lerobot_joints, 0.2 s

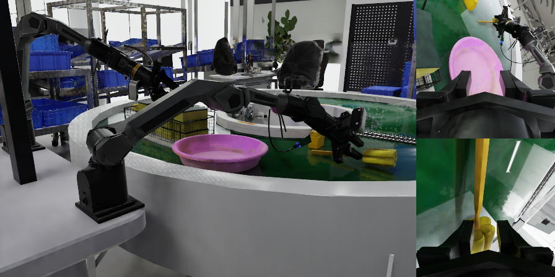R joints -17 158 -136 -25 22 86, 664 -519 41, 73 -37 -57, 67 29 68, 28. L joints -38 104 -67 82 -20 53, 354 -69 184, 46 -78 -43, -33 -60 73, 40. Camera -315 -960 327, 65 72 -25, 74 -67 0
{"right_j1.pos": -16.8, "right_j2.pos": 157.7, "right_j3.pos": -135.6, "right_j4.pos": -25.0, "right_j5.pos": 22.0, "right_j6.pos": 86.5, "right_grip.pos": 33, "left_j1.pos": -38.5, "left_j2.pos": 104.0, "left_j3.pos": -66.8, "left_j4.pos": 81.6, "left_j5.pos": -19.9, "left_j6.pos": 53.5, "left_grip.pos": 47}

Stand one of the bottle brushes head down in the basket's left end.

{"right_j1.pos": -16.6, "right_j2.pos": 157.4, "right_j3.pos": -133.9, "right_j4.pos": -27.7, "right_j5.pos": 20.6, "right_j6.pos": 89.2, "right_grip.pos": 32, "left_j1.pos": -38.6, "left_j2.pos": 103.9, "left_j3.pos": -66.7, "left_j4.pos": 80.5, "left_j5.pos": -19.6, "left_j6.pos": 54.5, "left_grip.pos": 46}
